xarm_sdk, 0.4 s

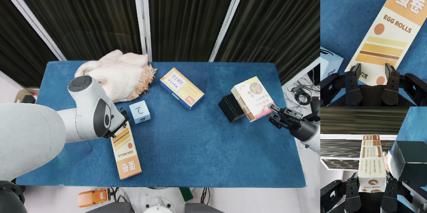R 460 -431 157, 59 81 0, 2 -1 -100, 41. L 400 164 65, -15 -14 -98, -75 67 1, 46. Camera 188 -13 874, 37 0 -93, 1 -100 0
right.set_servo_cartesian([460.4, -431.4, 156.7, -89.9, -1.5, -36.0])
right.set_gripper_position(406)
left.set_servo_cartesian([400.1, 163.8, 65.4, 179.2, -11.8, -131.6])
left.set_gripper_position(464)

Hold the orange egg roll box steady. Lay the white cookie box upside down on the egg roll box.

right.set_servo_cartesian([456.9, -429.6, 168.8, -90.1, 0.3, -35.5])
right.set_gripper_position(8)
left.set_servo_cartesian([404.0, 163.1, 55.5, 180.0, -12.0, -131.7])
left.set_gripper_position(463)
